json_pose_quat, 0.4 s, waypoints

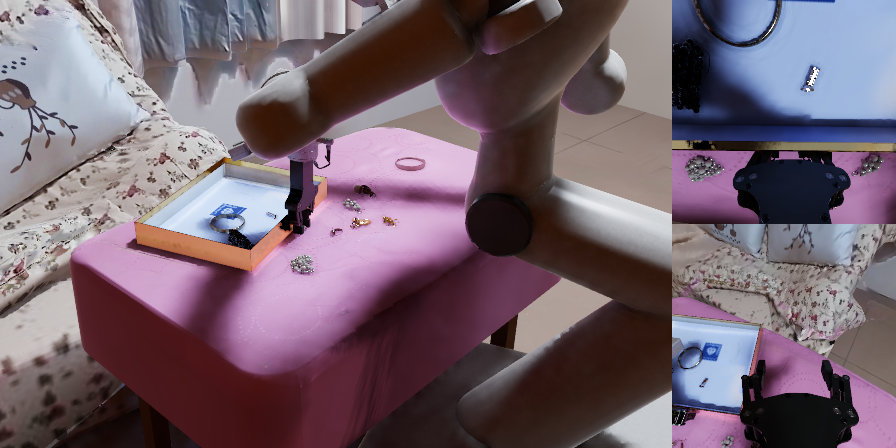R 466 -228 220, 81 11 -57, 15 -99 2, 69. L 377 8 12, 2 1 -100, 5 -100 -1, 21. Camera -234 1141 704, 38 -79 -47, -90 -43 0
{"right": {"position": [0.466, -0.228, 0.220], "rotation": [0.027, -0.884, -0.073, -0.461], "gripper": 0.069}, "left": {"position": [0.377, 0.008, 0.012], "rotation": [0.003, -1.000, -0.023, -0.008], "gripper": 0.021}}

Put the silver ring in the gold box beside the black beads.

{"left": {"position": [0.377, 0.006, 0.012], "rotation": [-0.001, -1.000, -0.020, -0.010], "gripper": 0.014}}
